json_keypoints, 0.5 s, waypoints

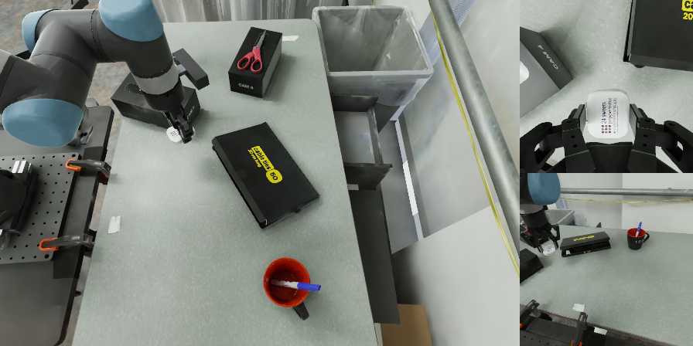R 437 125 114, 0 0 -100, 55 -84 0, 48. Camera 597 -280 659, 3 45 -89, 100 -7 -1
{"arm": {"points": [437.2, 124.5, 233.5, 418.0, 153.2, 113.6, 455.3, 95.9, 113.4]}}

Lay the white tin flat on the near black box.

{"arm": {"points": [348.4, 274.0, 275.2, 334.3, 297.4, 155.2, 361.4, 250.7, 155.1]}}
